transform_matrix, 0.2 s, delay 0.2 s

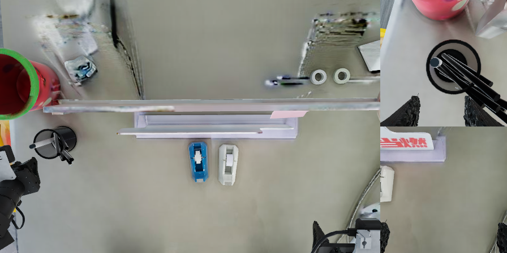R 278 -277 316, 45 1 -89, -2 -100 -2, 94. L 388 468 200, 41 13 -90, 26 -97 -2, 40. Camera 563 6 946, -11 5 -99, -1 -100 -5
right matrix: 0.892 -0.017 0.453 0.278 -0.024 -1.000 0.010 -0.277 0.452 -0.020 -0.892 0.316; gripper: 0.094
left matrix: 0.874 0.259 0.412 0.388 0.227 -0.966 0.127 0.468 0.430 -0.017 -0.903 0.200; gripper: 0.040

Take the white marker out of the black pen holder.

left matrix: 0.858 0.269 0.437 0.410 0.226 -0.963 0.147 0.482 0.460 -0.028 -0.887 0.191
